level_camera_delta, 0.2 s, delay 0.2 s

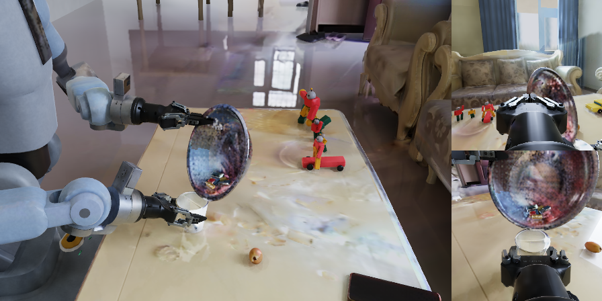R -73 611 805, 65 50 56, 65 0 -76, 68. L -39 424 920, 98 5 -22, -22 6 -97, 5. Camera 656, 0 48 88, 100 0 0

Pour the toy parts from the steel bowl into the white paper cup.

R500500500500500500498 L490499493505500494495
